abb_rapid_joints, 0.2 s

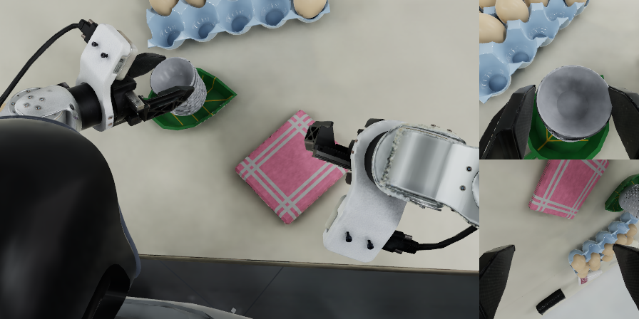R joints -24 -72 8 -32 -25 -34 62, 241 -125 117, 40 42 -81, 14 85 51, 79. L joints -36 47 -13 -7 -36 44 -24, 353 98 71, 62 -59 -51, -69 -72 1, 56. Camera -17 -195 727, 36 27 -89, 12 -96 -24
T_ROB_R: MoveAbsJ [-24.0,-72.3,7.7,-32.2,-24.5,-34.1,61.6], vmax, fine, tool0;
T_ROB_R: g_MoveTo 78.6;
T_ROB_L: MoveAbsJ [-36.1,46.7,-13.0,-7.2,-35.5,44.0,-23.8], vmax, fine, tool0;
T_ROB_L: g_MoveTo 55.9;

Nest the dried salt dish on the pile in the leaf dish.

T_ROB_R: g_MoveTo 80.3;
T_ROB_L: MoveAbsJ [-35.9,46.3,-13.5,-6.8,-35.2,43.3,-24.0], vmax, fine, tool0;
T_ROB_L: g_MoveTo 47.4;
